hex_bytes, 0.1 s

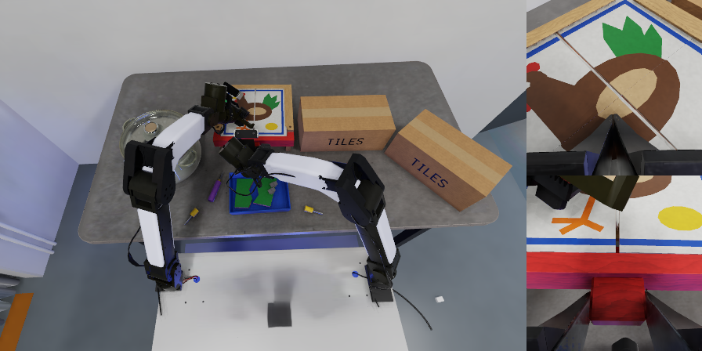R -48 745 502, 1 63 77, 100 0 -2, 40. L -73 723 629, 50 64 58, 75 1 -66, 0. Camera 862, -2 88 47, 100 2 0

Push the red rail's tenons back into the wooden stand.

80B80080C800800800FFF80C8027FF7FF80880AFFF
